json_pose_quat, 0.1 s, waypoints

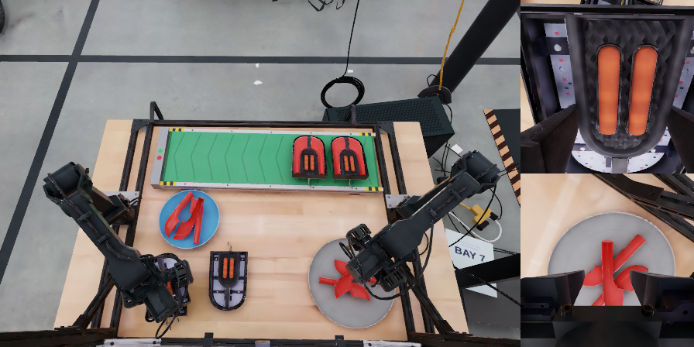R -154 -307 105, -5 -9 -99, -86 -49 9, 60. L -227 273 95, -5 -1 -100, -38 92 1, 59. Camera -299 3 1034, 41 1 -91, 1 -100 0
{"right": {"position": [-0.154, -0.307, 0.105], "rotation": [0.051, 0.864, -0.501, -0.002], "gripper": 0.060}, "left": {"position": [-0.227, 0.273, 0.095], "rotation": [0.027, 0.195, -0.981, 0.002], "gripper": 0.059}}

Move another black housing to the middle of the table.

{"right": {"rotation": [0.053, 0.863, -0.502, -0.002]}, "left": {"position": [-0.227, 0.274, 0.142], "rotation": [0.025, 0.193, -0.981, 0.000], "gripper": 0.018}}
